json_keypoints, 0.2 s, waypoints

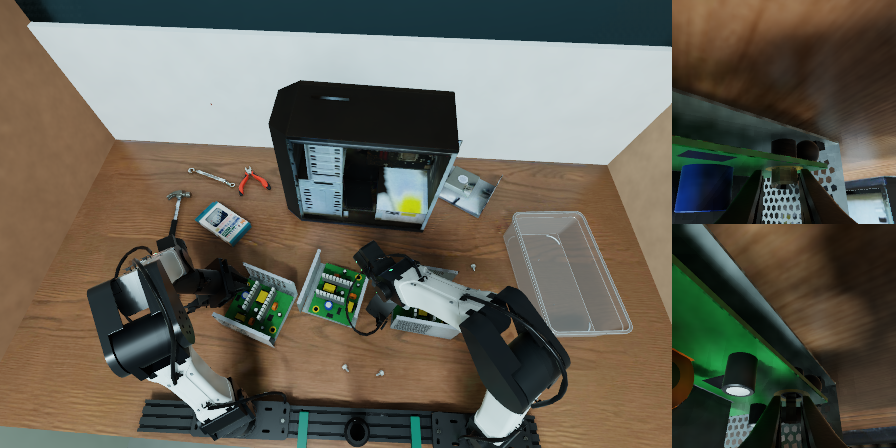R 319 -96 31, 39 -28 -88, 58 82 0, 10. L 296 302 30, 26 -57 -78, 91 41 1, 18. Camera 6 48 870, 50 3 -87, 6 -100 0
{"right": {"points": [272.8, -63.3, 136.7, 310.4, -108.8, 31.1, 327.8, -84.1, 31.0]}, "left": {"points": [264.5, 370.4, 123.4, 313.2, 309.3, 30.4, 278.9, 294.0, 30.1]}}

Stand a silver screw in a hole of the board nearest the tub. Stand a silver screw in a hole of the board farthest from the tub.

{"right": {"points": [272.8, -63.3, 136.6, 311.8, -106.7, 31.0, 326.2, -86.3, 30.9]}, "left": {"points": [264.5, 370.4, 123.4, 316.7, 310.9, 30.4, 275.4, 292.5, 30.0]}}
